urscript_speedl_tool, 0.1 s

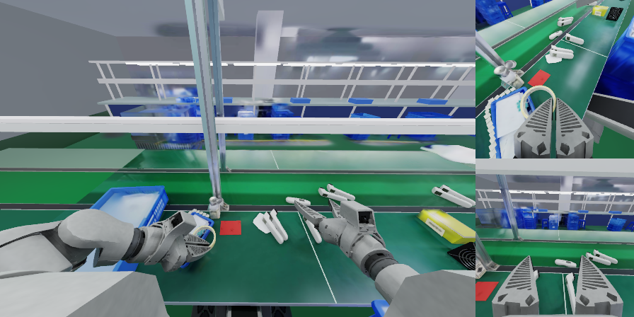R 289 416 335, 0 37 93, 100 -3 1, 119. L -108 510 222, 47 82 32, 55 1 -83, 8. Base. Camera 642, 0 54 84, 100 0 0

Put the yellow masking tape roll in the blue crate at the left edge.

speedl(in_tool([0.000, 0.000, 0.000, 0.00, 0.00, 0.00]), a=5) # right
rq_move(3) # right
speedl(in_tool([-0.064, -0.235, -0.079, 0.21, -0.01, -0.37]), a=5) # left
rq_move(255) # left
set_base([0.000, 0.000, 0.00])
